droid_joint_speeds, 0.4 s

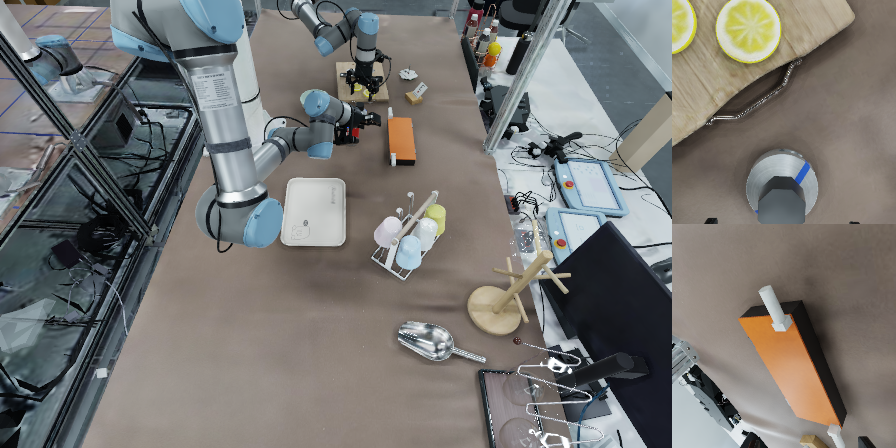R joints 26 -71 103 -38 79 -186, 485 -102 180, 60 51 -62, -80 35 -49, 70. L joints -37 -120 -99 -94 -118 236, 448 190 94, -2 -6 -100, 86 -50 1, 87. Camera 413 -1138 1000, -3 58 -81, 100 6 0

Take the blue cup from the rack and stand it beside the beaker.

[0.45, -0.03, 0.11, -0.54, 0.48, -0.88, 0.20, 0.00, 0.00, 0.00, 0.00, 0.00, 0.00, 0.00]
